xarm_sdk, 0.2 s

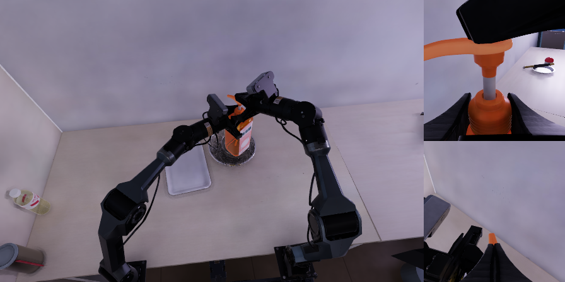R 412 -133 464, 69 64 -35, 68 -74 -1, 0. L 419 -146 387, 46 -89 -6, -89 -46 0, 35. Camera -102 -15 999, 56 -3 -83, -9 -100 -3
right.set_servo_cartesian([412.2, -133.1, 463.5, -178.6, -69.4, 41.3])
right.set_gripper_position(0)
left.set_servo_cartesian([418.7, -146.4, 387.4, -179.1, -86.6, -63.7])
left.set_gripper_position(293)

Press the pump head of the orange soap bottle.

right.set_servo_cartesian([392.9, -152.1, 486.4, -177.9, -70.6, 36.1])
right.set_gripper_position(114)
left.set_servo_cartesian([419.9, -147.2, 379.4, -183.5, -85.9, -59.3])
left.set_gripper_position(0)
